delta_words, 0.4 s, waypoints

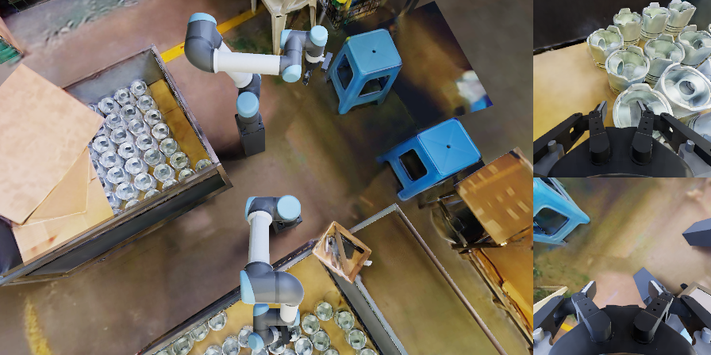R 209 1320 860, -2 100 -2, -37 -2 -93, 85. L 136 1733 -374, 67 74 9, 13 0 -99, 49. Camera 1809, 0 97 25, 100 0 0

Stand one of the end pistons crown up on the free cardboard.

L right 2 down 3 tipaway 0
